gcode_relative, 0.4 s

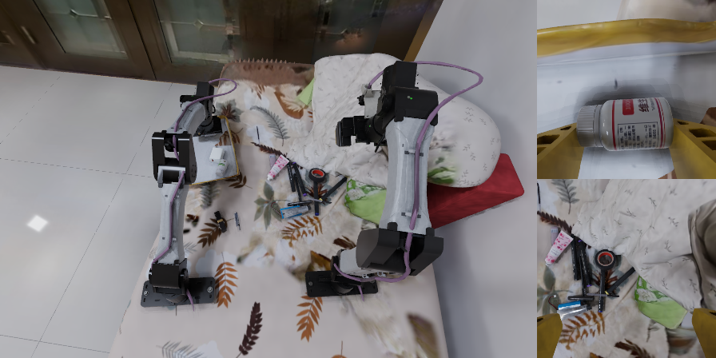R 283 -275 317, 48 -1 -88, -1 -100 0, 94. L 584 183 32, 39 10 -92, 16 -99 -4, 58. Camera -179 -8 868, 54 -3 -84, -5 -100 0

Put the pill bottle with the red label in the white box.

T2 G91 G1 X0.0 Y0.4 Z0.1 A0.0 B-0.2 C0.1 S53.1
